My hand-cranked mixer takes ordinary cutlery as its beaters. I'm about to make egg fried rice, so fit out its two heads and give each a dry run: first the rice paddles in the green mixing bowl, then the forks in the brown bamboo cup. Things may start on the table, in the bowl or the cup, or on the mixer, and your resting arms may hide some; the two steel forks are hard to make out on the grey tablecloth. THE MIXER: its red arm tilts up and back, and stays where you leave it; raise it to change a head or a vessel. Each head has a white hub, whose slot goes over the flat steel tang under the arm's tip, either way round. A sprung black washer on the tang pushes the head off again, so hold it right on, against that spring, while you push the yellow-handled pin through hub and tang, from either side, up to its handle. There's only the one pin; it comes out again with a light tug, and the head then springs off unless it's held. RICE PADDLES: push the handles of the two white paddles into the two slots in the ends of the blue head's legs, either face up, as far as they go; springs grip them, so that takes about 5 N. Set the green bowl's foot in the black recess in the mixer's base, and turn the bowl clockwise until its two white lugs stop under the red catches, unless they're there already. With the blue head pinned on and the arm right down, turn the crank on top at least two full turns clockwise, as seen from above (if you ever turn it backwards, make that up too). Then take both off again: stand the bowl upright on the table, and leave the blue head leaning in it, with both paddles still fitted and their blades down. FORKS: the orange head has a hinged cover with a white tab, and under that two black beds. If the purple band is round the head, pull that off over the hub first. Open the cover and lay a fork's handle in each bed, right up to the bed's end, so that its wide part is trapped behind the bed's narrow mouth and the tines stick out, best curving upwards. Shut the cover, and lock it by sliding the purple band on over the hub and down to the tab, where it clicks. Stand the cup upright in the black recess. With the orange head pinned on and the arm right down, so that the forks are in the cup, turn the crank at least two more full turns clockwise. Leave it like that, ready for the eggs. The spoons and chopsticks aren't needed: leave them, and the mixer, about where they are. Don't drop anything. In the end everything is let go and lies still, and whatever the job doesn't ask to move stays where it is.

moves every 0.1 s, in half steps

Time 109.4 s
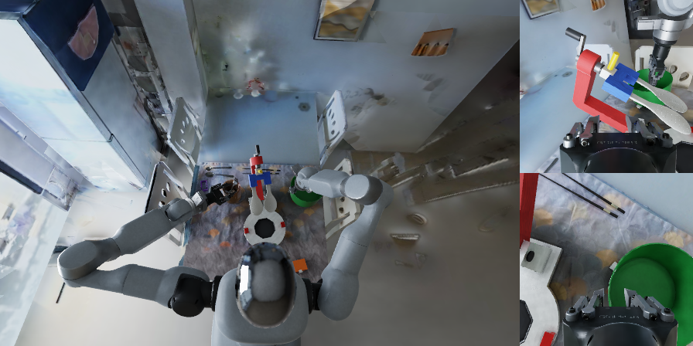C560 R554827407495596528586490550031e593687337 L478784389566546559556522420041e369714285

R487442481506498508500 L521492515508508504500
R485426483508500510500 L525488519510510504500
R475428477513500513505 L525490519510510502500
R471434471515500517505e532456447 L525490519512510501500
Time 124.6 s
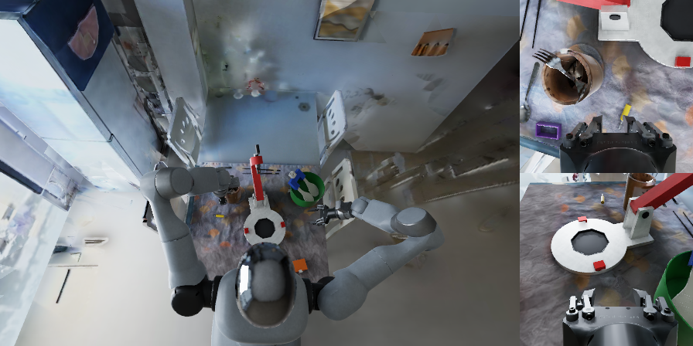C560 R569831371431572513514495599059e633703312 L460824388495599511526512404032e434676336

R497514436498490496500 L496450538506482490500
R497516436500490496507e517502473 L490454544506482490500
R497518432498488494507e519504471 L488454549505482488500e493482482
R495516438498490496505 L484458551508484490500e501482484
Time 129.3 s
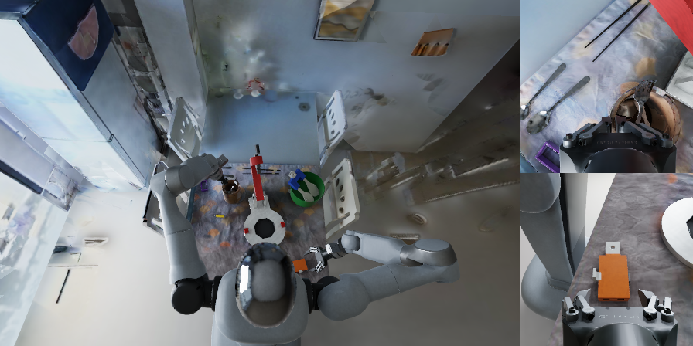C560 R565849316444582487478500597074e645714291 L462836420520596519569499428008e432695347

R486534497 L500440500
R488536495 L502432504
R494526496 L511452477502498500493
R498518498 L520470445500494500493
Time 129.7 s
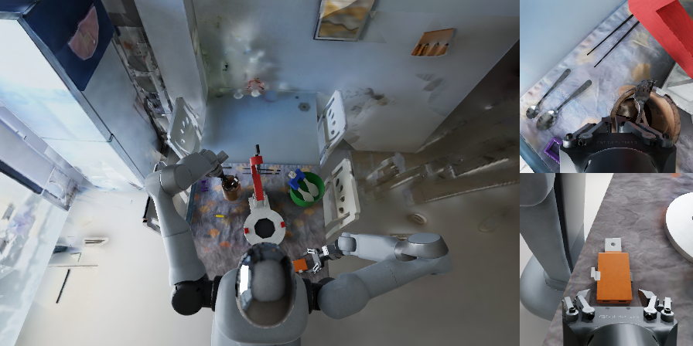C560 R563855316444582487478500597074e644717297 L463825419519596520570501429008e431687343

R500516500 L529474431498494498493
R500512500 L533484428498494498493
R500508500 L533494428500494500493
R500506500 L535500424500494500493
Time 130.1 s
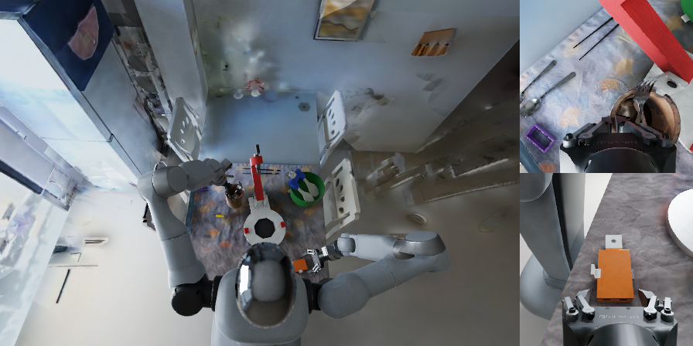C560 R563857315444582487478500597074e643718299 L468823405518596522574501433008e429680338

R500504502 L526498447
R500504502 L528498449498496498493
L532496445500494498493
L541496428500494498493
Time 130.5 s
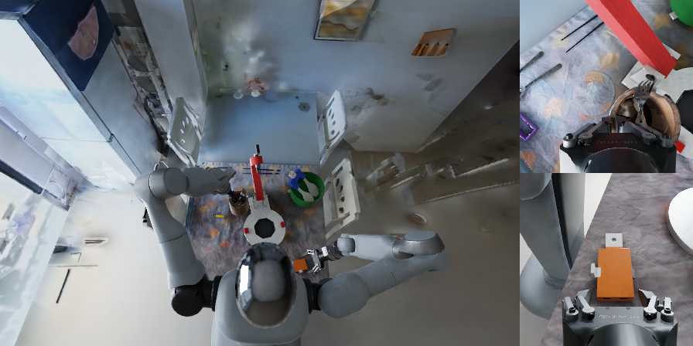C560 R563858315444582487478500597074e643718300 L473823396518596522576501435008e429677335

L528498449
R498500502502500498460 L532498451500496500493e490496492
R498500502502500498460 L538498450502492500493e488498495
R496498498500498500460 L555496434498492496493
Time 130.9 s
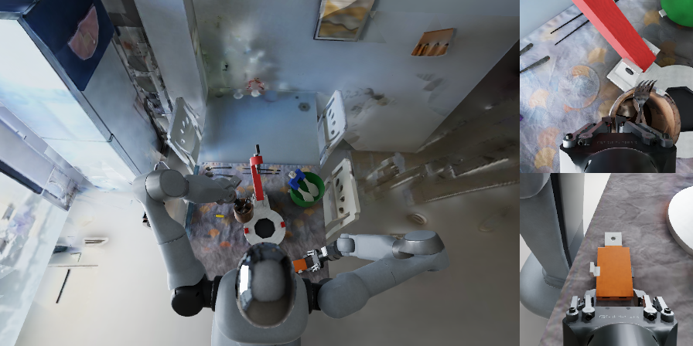C560 R563858316444582487477500597054e643718300 L480823384516596523580501440008e429675333

R498498500500498500460 L536498452
R500500500500500500460 L538496460500496500493
R500500500500500500460 L546496458502490500493e498508506
L562496445500490498493e495516512
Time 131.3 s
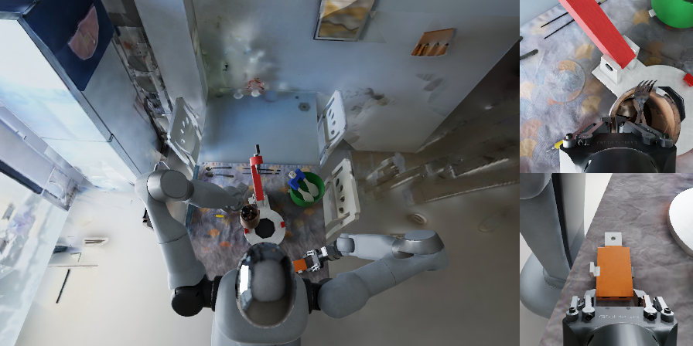C560 R563858316444582487477500597054e643718300 L488823376514596525584502445008e431675334

L542500460498494498493
L547500476498494498493
L555498486500488500493e503532526
L561498485500490498493e493544530
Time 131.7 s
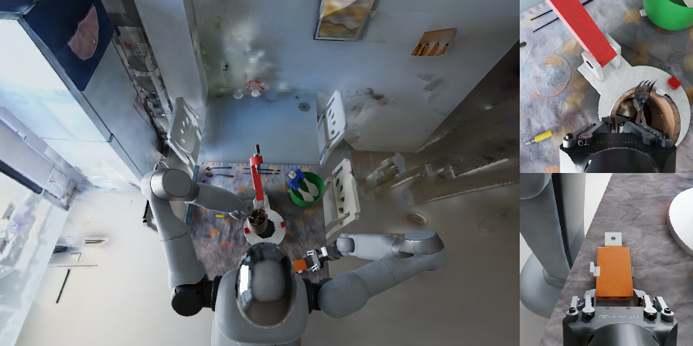C560 R563858316444582487477500597054e643718300 L498823370513596524587501451008e432679338

L552496488500490496493
L532496497500494498493
R500494500 L520508499e479544521
R500490500 L510518502500498500493e465562526
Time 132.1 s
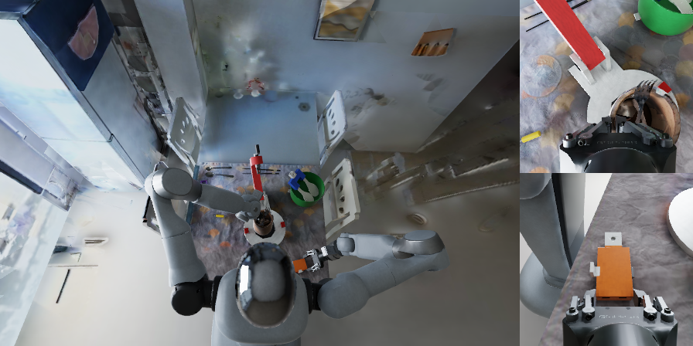C560 R563857316444582487477500597054e643718300 L503824369512596525589501454008e431686342

R498488500 L512520497
R498490498 L512512501
R498492498 L508510506e481538513
R500492496 L506512504502498500493e475546513
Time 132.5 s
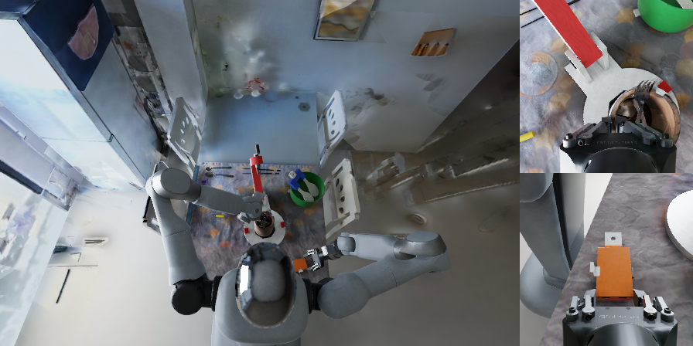C560 R563855316444582487477500597054e644717298 L505828368512596524589501455008e428693345

R498492496 L508512502
R498492498 L510510504
R498494498 L506504506e490520504
L504500504e488516503
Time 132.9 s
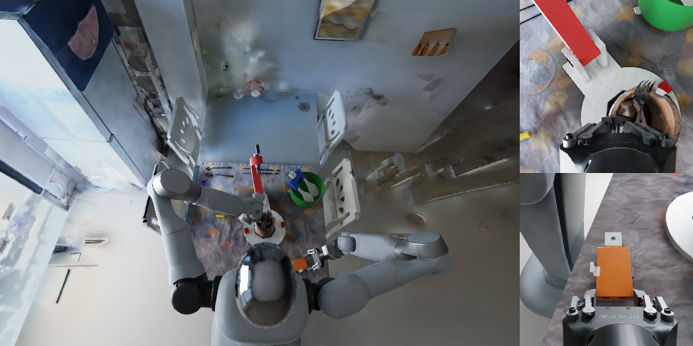C560 R563854316444582487477500597054e644716297 L506830368512596525589501455008e427698347

L502496502
L502496504
L500496504
L500496504
L500496502
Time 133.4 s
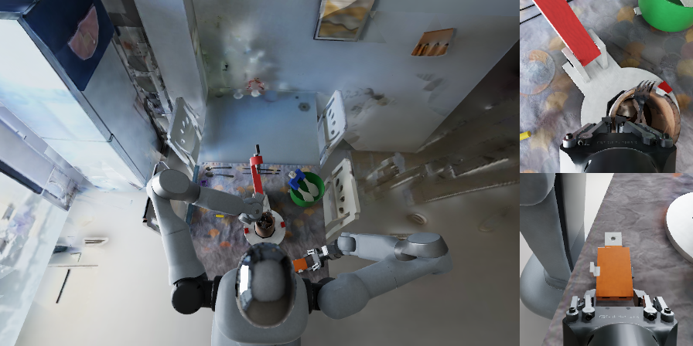C560 R563854316444582487477500597054e644716297 L506830368512596525590500455008e426699347

L502498502
hold
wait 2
R494472500
R486442501500502500490
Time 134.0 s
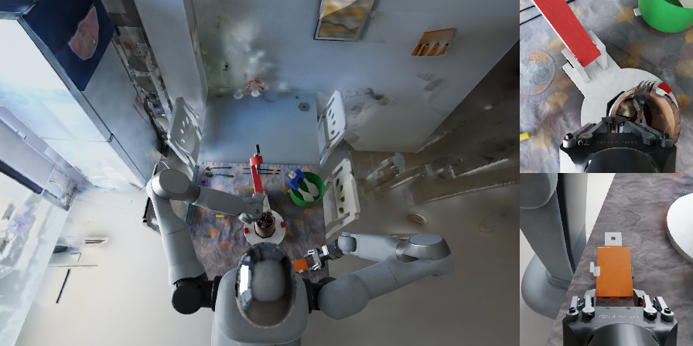C560 R563851315445582486477501597054e644715295 L506830369512596525589500455008e425699347

R478426507 Le482520501
R454454508502506500490 Le478526501
R434482511502508500490e495506522
R422494503500506502490e488514549
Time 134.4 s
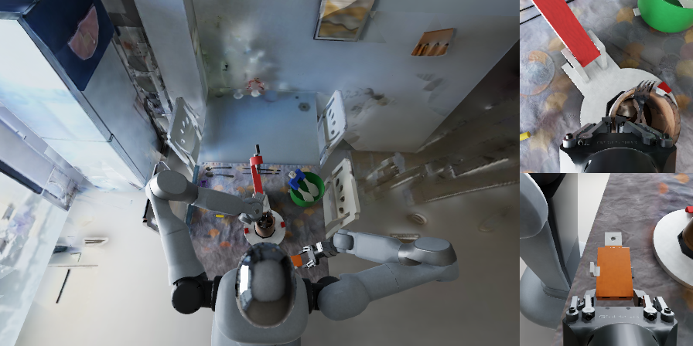C560 R553843318444583490483500598054e645713293 L506830369512596525589500455008e423702347

R448498500
R448502498500504500490 Le478528501
R438504505500508498490 Le474534501
R422500499500506500490
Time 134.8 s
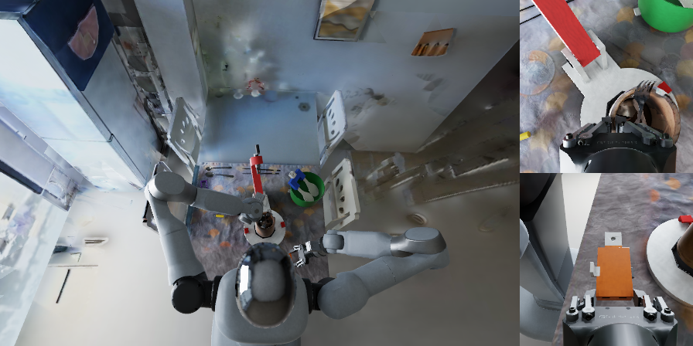C560 R542843319444583494488500599054e641715302 L506830368512596525590500455008e421705347

R448502498
R448502496498502500490
R436504505500506498490 Le482526499
R420500504500506500490 Le478530499
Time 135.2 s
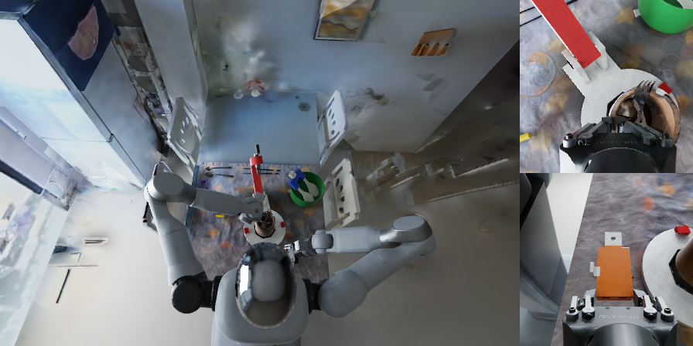C560 R530844321445583496493500600054e636718313 L506830369512596525589500455008e420707347

R446500496
R448502500500502502490
R436504505500506500490
R422502503500506500490 Le484522499
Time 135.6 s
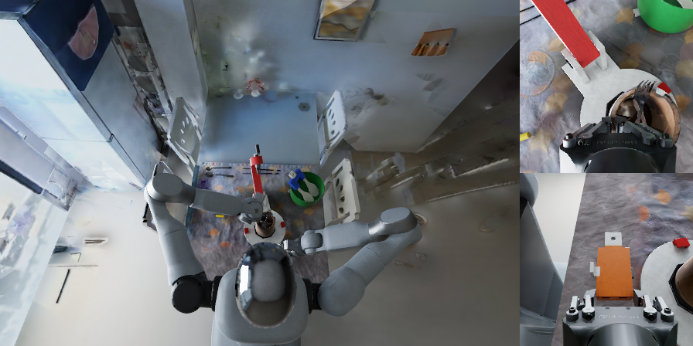C560 R519844322445584499498500600054e629723323 L506829369512596525589500455008e419709347

R446500500 Le482526499
R446502500500504500490
R436504507502508500490
R420502506502506502490
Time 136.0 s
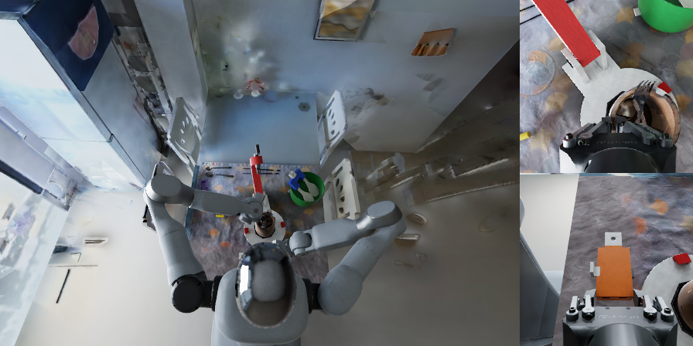C560 R508844322445584501502500600054e623729331 L506830368512596525590500455008e418711347

R446502504
R446502506500504500490 Le486522499
R436504511500508498490e434522547 Le486524499
R418502508502508500490e418522554
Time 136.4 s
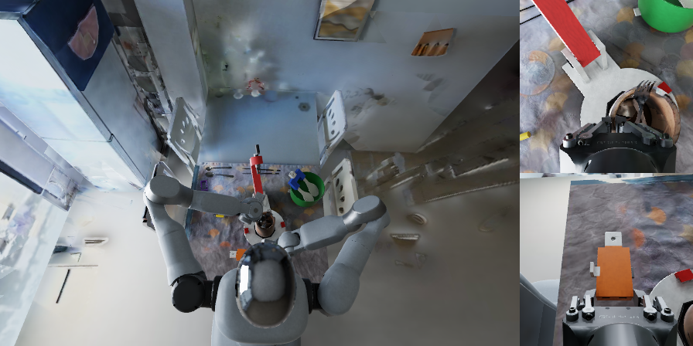C560 R495845324446584504508500600054e611735339 L506830369512596525590500455008e416714347

R444502506
R456522504500504502490 L498502502
R454544508500506500490 L496508504
R454544504500504500490e435530529 L496510504e488524499
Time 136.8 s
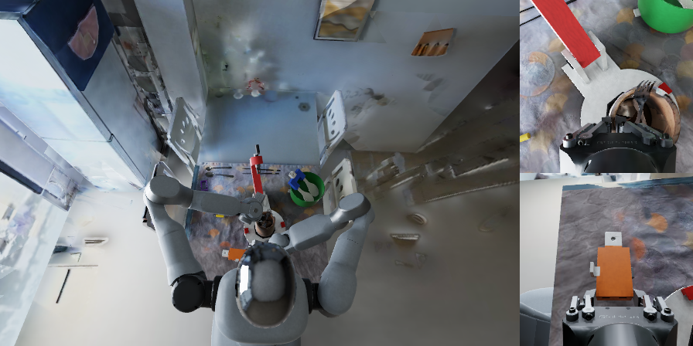C560 R487849325446584506511500599054e602740344 L506830369512596525589500455008e416714347

R472542503e451518520 L494510504e486526499
R492546506 L496510504
R500538504 L498508504
R500524500 L498510500
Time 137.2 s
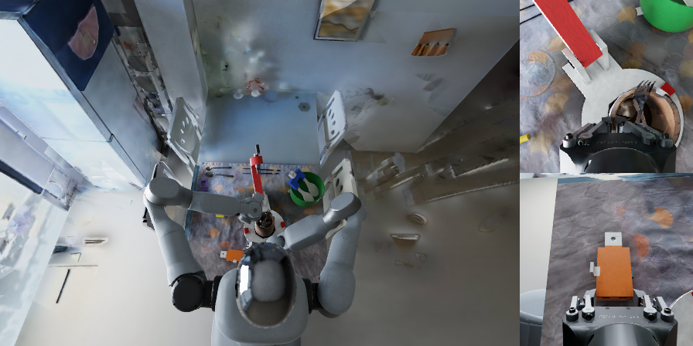C560 R484857325446584507512500599054e596744347 L505832370512596525589500455008e415717347

R498510500500500500518 L498510500
R498506500500500500518 L498510500
R496504500500500500516 L500508500
R496502500500500500506 L500508500
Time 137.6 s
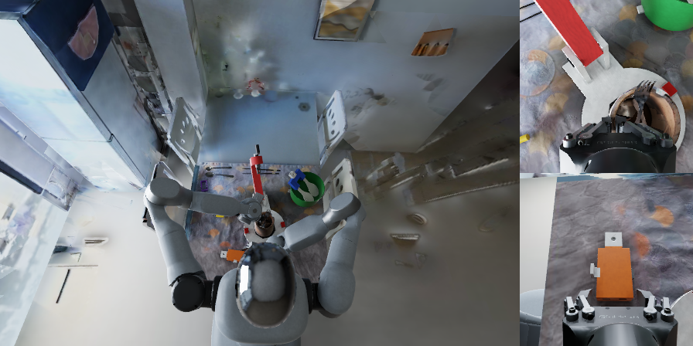C560 R484858325446584507512500599070e596744347 L505833370512596525589500455008e415718347

R498472500 L500506498
R498442500 L500506500
R496442504 L500506500
R488446503 L500506498
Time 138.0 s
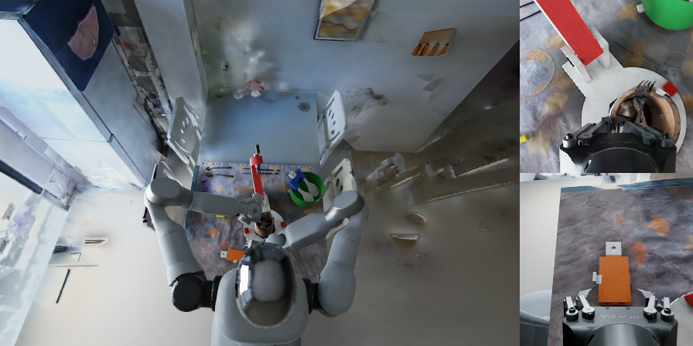C560 R483850325446584506512500599071e597740347 L505834370512596525589500455008e415719347

R484446499500500498500e481454513 L500506498
R480444501e473448515 L500506498
R486468503 L500506498
R488478501502498498465 L500506498
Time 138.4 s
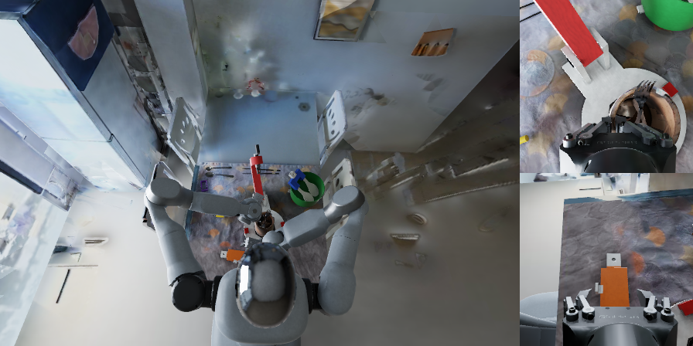C560 R481841325448585506512501599066e594732349 L505834370512596525589500455008e415719347

R486478499502500496465 L500508496
R480472499502498498474 L500508496
R484478499500498498491e474468509 L498506498
R488482501e474466507 L498506498
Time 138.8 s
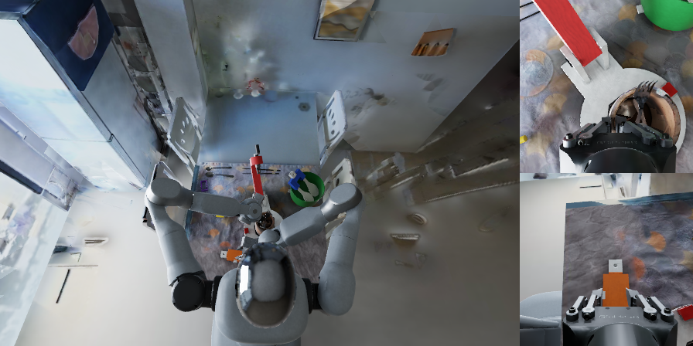C560 R478837324450586506512500599036e590728350 L506834370513596525589500455008e415719347

R490486502 L498506498
R492488498 L498506498
R490486498 L496506498
R492486500500498498500 L496506498
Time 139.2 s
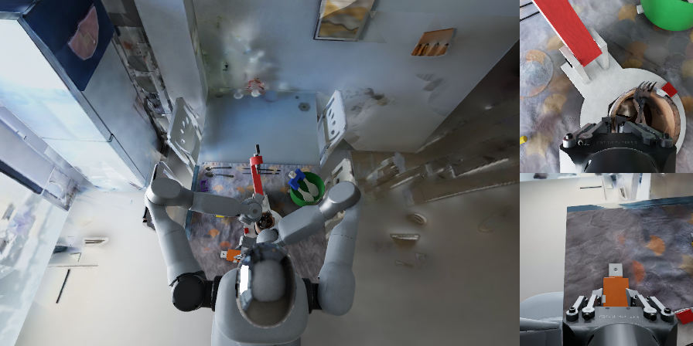C560 R477835324450587505511501599036e588725351 L506835370513596525589500455008e415719348

R494492500e484482503 L496506498
R494496502e488486503 L496506498
R500500504 L496506498
L496506498
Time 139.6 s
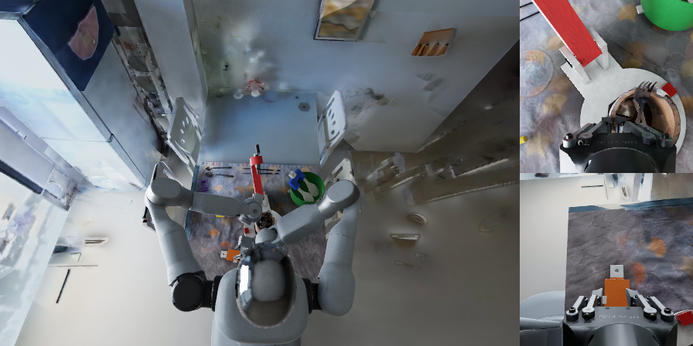C560 R477834324451587505511501599036e586724351 L506835370513596525589500455008e415719348

L496506498
L496506498
L496506498
L496506498
L496506498
L496506498
L496506498
L496506498
L496506498
L496506498498500500525
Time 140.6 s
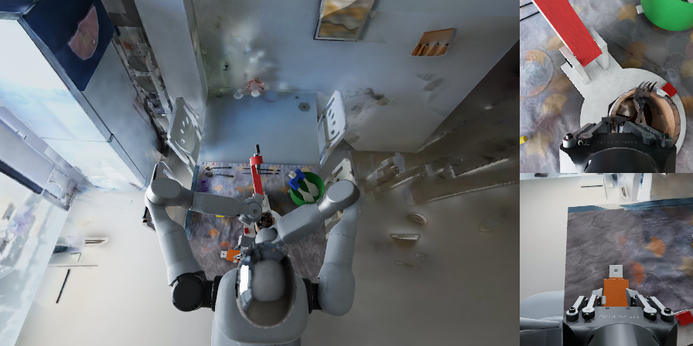C560 R477834324451587505511500599036e586723351 L506835370513596525589500455009e415719348

L496506498498500500525
L496502500500500500521
L500498500500500500506
hold
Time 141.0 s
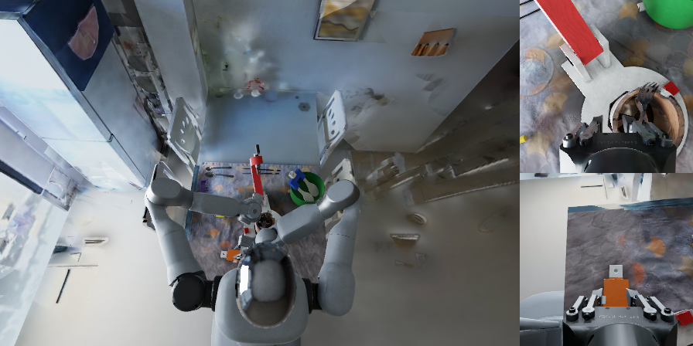C560 R477834324451587505511500599036e586723351 L505836370512596525589500455031e415720347

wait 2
L500452498
L498406498
L480406495506516494500
L455440480506530492500
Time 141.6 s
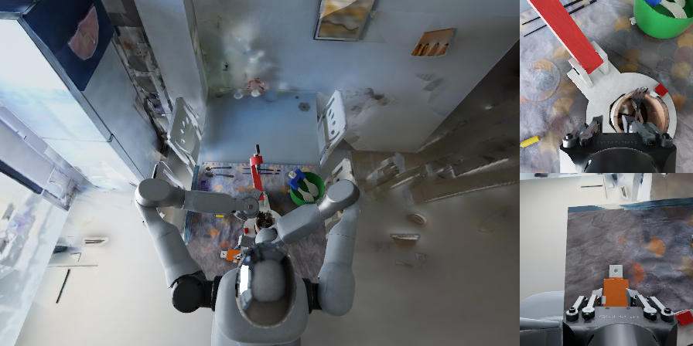C560 R477834324451587505511500599036e586723351 L504822370515596525587499451031e409713343

L436482465502534492500
L440502465502536490500
L436518461502536490506e416498418
L438522459502534490506e428492415
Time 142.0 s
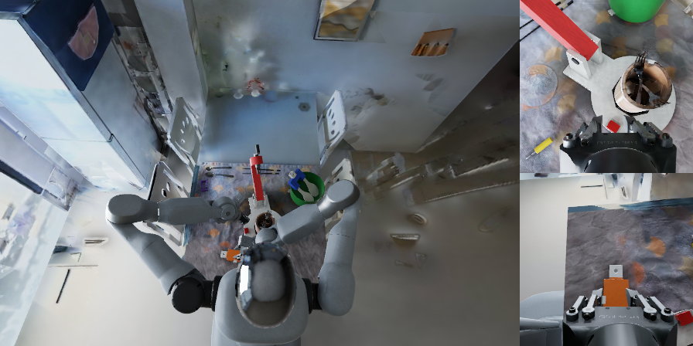C560 R477834324451587505511500599036e586723351 L492821364528593522571495430032e389713327

L459514472502520494500
L461520472502518494500
L455524468506528492500e457500434
L457526470502518494500e472486447
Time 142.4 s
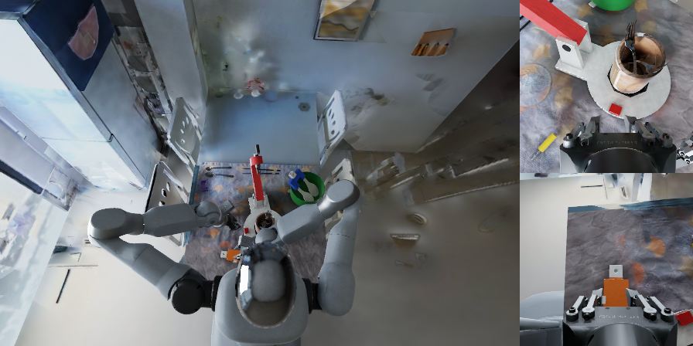C560 R477834324451587505511500599036e586723351 L482825358537591519556494418036e379714314

L461524472504518494505
L457530468508526490505
L458530466504520492500
L463530468504520494500e484494461
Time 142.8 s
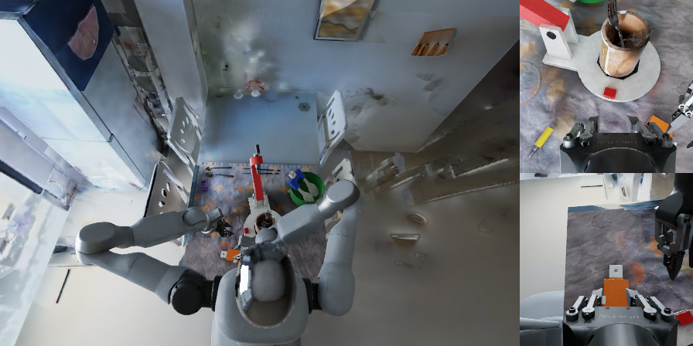C560 R477834324451587505511500599036e586723351 L474831351546588515540495409040e372717301

L462532464506528494500e488492462
L463532468502520498500
L471530467502520498506
L472534457506530498506
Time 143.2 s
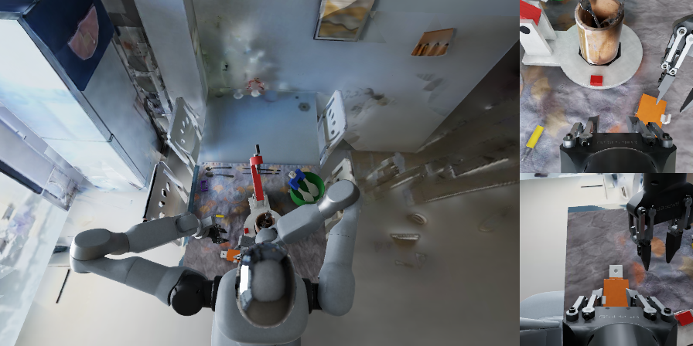C560 R477834324451587505511500599036e586723351 L468837343550586509522497402043e370717295

L476530465502520498505
L483526469500518500500
L483526467502524502500
L482530461502522502500
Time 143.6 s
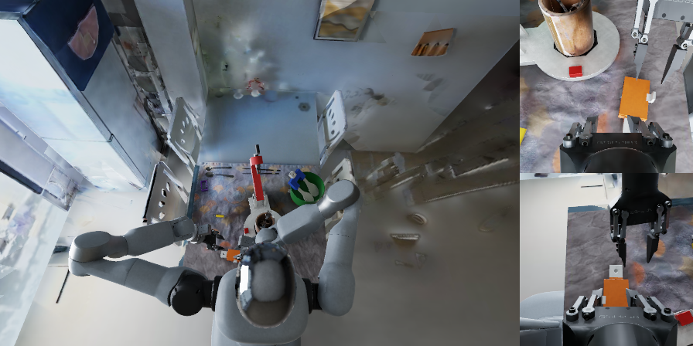C560 R477834324451587505511500599036e586723351 L464842336551586502506499400046e370717294

L489518478500512500500
L491514480500510500505e504494510
L491514482502512502505
L491514482500512502500
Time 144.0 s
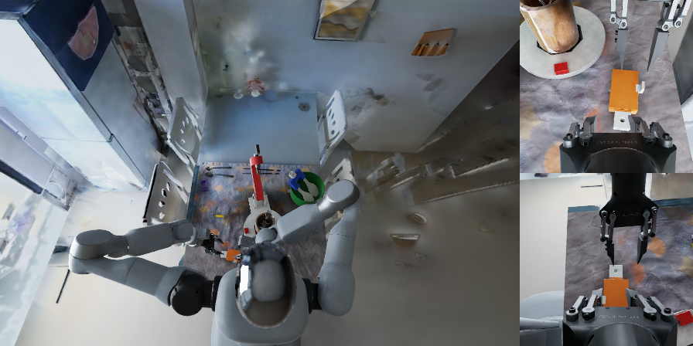C560 R477834324451587505511500599036e586723351 L463845332551586499499499400050e370717295

L493512486500510500500
L491512486500508500500
L493510486500508500500
L495510486500508502500
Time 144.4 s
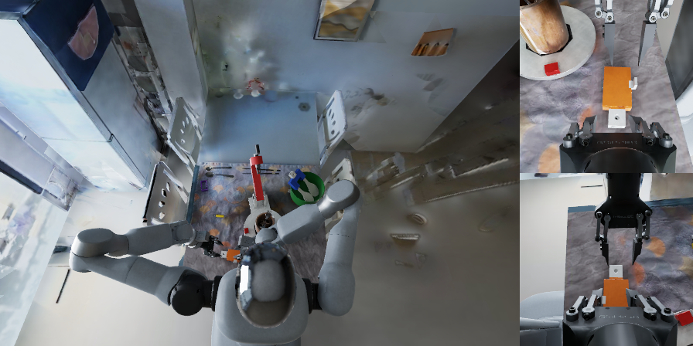C560 R477834324451587505511500599036e586723351 L462847329551586496493500400050e371716296

L493510486500508502500
L496508490
L498504494
hold
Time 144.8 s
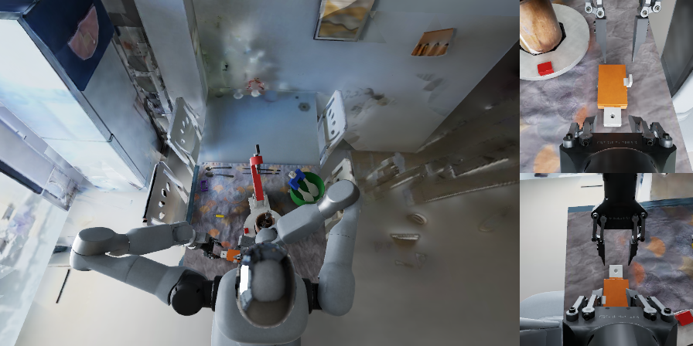C560 R477834324451587505511500599036e586723351 L461848327550586494489500401050e372716298

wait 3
L504522500
L510536500
L510534496
L506526498500502500495
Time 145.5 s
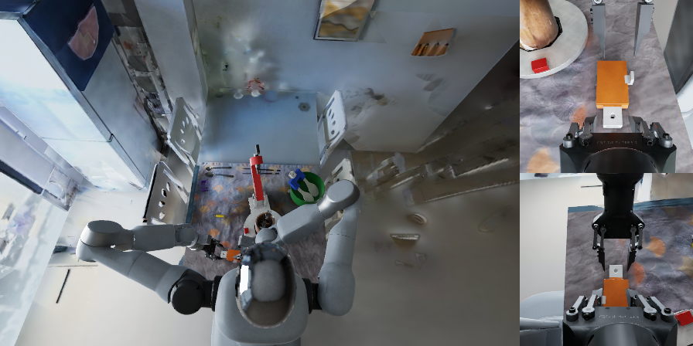C560 R477834324451587505511500599036e586723351 L463854327550586494489500401050e374717304

L502522500500500500495
L500518502
L500512500
L500506502
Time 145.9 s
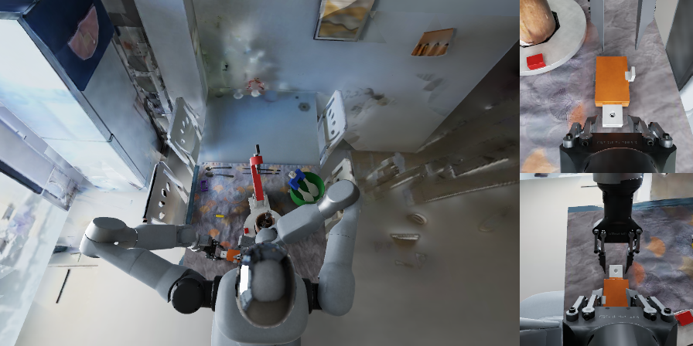C560 R477834324451587505511500599036e586723351 L463857327550587494489500401046e375718308

L500504502
L502502502500500500460
L502500500500500500460
L500500500500500500464
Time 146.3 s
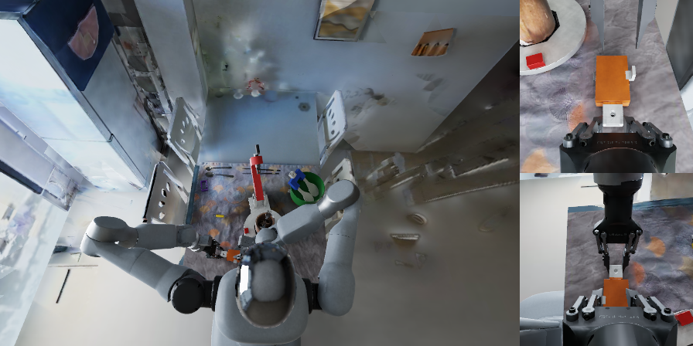C560 R477834324451587505511500599036e586723351 L463857327550587494488500401030e375718308

L500500500500500500470
L500500500500500500470
L500500500500500500470
L500486500
L500472500
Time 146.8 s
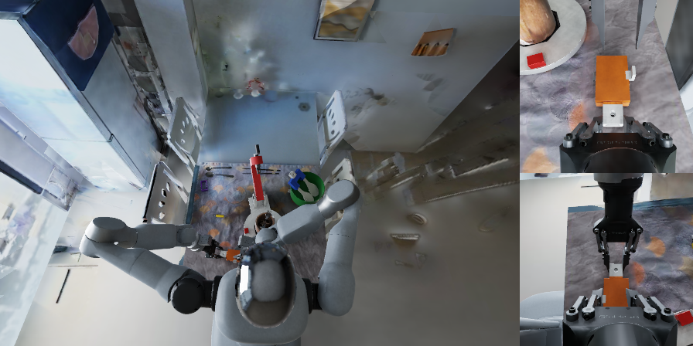C560 R477834324451587505511500599036e586723351 L462856327549587494489500401030e375718307

L504478500
L504492498
hold
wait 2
L500496498484500503490
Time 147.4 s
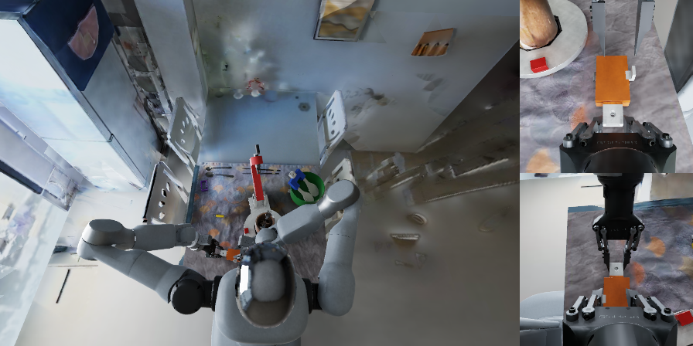C560 R477834324451587505511500599036e586723351 L463854326550586492489497401030e375717307

L500494498468500505490
L497494512464502508490
L492496510462502508490
L495498512462500508490
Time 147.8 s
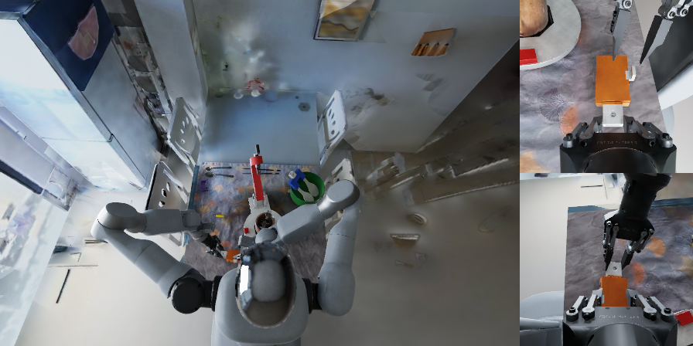C560 R477834324451587505511500599036e586723351 L463852325546583468488470405030e384715321

L495498512464500508490
L493498512464500508490
L493498512464500508490
L495500512464500508490
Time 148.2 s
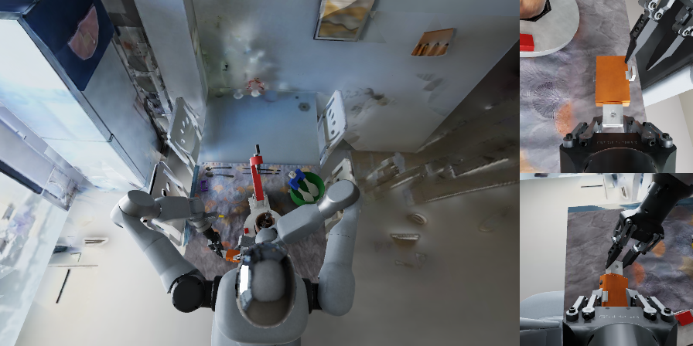C560 R477834324451587505511500599036e586723351 L463850325542573446490444418030e395718333

L495500512462500508490
L497502512478500505490
L497506514
L500502504
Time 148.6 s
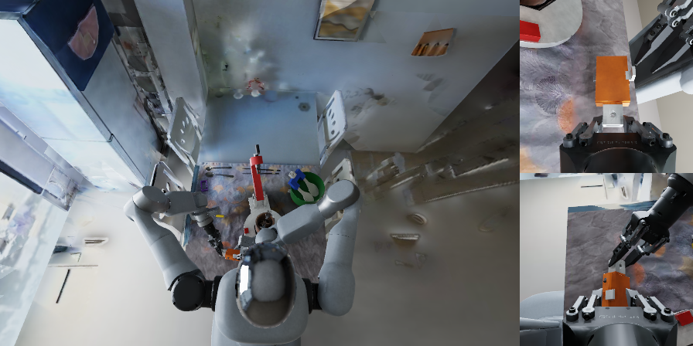C560 R477834324451587505511500599036e586724351 L462850326540566437491434425030e401723339

hold
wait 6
R500522500502502502500
R498542500502504504500
R502556494498506502500
